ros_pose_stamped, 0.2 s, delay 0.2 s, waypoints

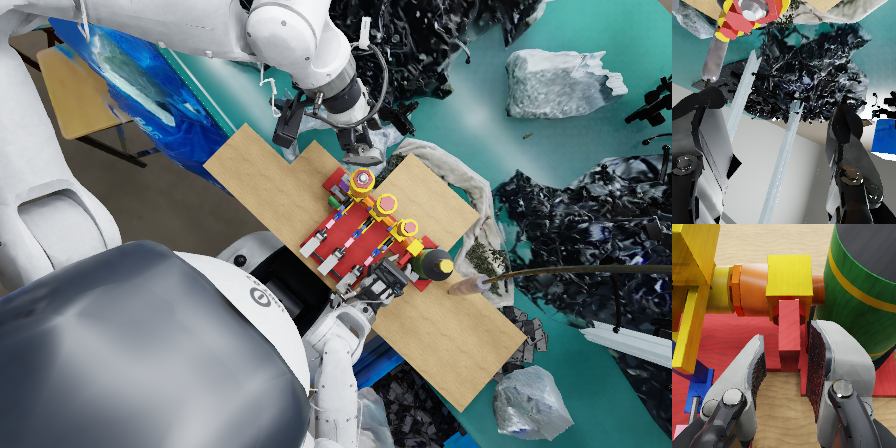R 334 -156 139, 93 0 -38, 1 -100 1, 25. L 411 50 416, 6 -54 -84, 81 52 -27, 58. Camera 241 -31 985, 6 6 -100, 69 -73 0
right_pose: {position: {x: 0.3335, y: -0.1560, z: 0.1388}, orientation: {x: 0.830, y: 0.007, z: 0.558, w: 0.003}}
right_gripper: {position: 0.0248}
left_pose: {position: {x: 0.4112, y: 0.0497, z: 0.4161}, orientation: {x: 0.431, y: 0.858, z: -0.236, w: 0.152}}
left_gripper: {position: 0.0577}

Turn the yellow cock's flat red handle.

right_pose: {position: {x: 0.3398, y: -0.1579, z: 0.1342}, orientation: {x: 0.831, y: 0.005, z: 0.557, w: 0.005}}
right_gripper: {position: 0.0246}
left_pose: {position: {x: 0.4115, y: 0.0495, z: 0.4168}, orientation: {x: 0.433, y: 0.857, z: -0.236, w: 0.151}}
left_gripper: {position: 0.0585}
